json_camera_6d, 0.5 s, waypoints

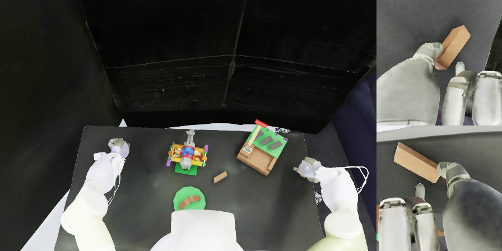R 574 235 1297, 34 28 90, 62 66 -44, 38, tips -43 -80 196, -39 -123 195, -18 -81 94, 4 -77 91, 19 -89 78. L -365 115 1358, -53 -9 84, 58 -76 29, 37, tips -45 78 196, -43 124 195, -19 77 97, 5 76 97, 19 85 80. Camera 1285, 1 -48 -88
{"right": {"position": [0.574, 0.235, 1.297], "rotation": [0.713, -0.700, -0.047, 0.616, 0.657, -0.435], "gripper": 0.038, "thumb": [-0.043, -0.080, 0.196], "index": [-0.039, -0.123, 0.195], "middle": [-0.018, -0.081, 0.094], "ring": [0.004, -0.077, 0.091], "little": [0.019, -0.089, 0.078]}, "left": {"position": [-0.365, 0.115, 1.358], "rotation": [-0.616, -0.642, -0.457, 0.579, -0.762, 0.290], "gripper": 0.037, "thumb": [-0.045, 0.078, 0.196], "index": [-0.043, 0.124, 0.195], "middle": [-0.019, 0.077, 0.097], "ring": [0.005, 0.076, 0.097], "little": [0.019, 0.085, 0.080]}}

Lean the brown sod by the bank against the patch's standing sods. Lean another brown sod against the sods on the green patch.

{"right": {"position": [0.580, 0.241, 1.316], "rotation": [0.713, -0.700, -0.047, 0.617, 0.657, -0.432], "gripper": 0.040, "thumb": [-0.042, -0.080, 0.196], "index": [-0.039, -0.123, 0.195], "middle": [-0.018, -0.081, 0.094], "ring": [0.004, -0.077, 0.091], "little": [0.019, -0.089, 0.078]}, "left": {"position": [-0.376, 0.115, 1.376], "rotation": [-0.618, -0.642, -0.455, 0.577, -0.762, 0.292], "gripper": 0.040, "thumb": [-0.045, 0.078, 0.196], "index": [-0.043, 0.124, 0.195], "middle": [-0.019, 0.077, 0.097], "ring": [0.005, 0.076, 0.097], "little": [0.019, 0.085, 0.080]}}
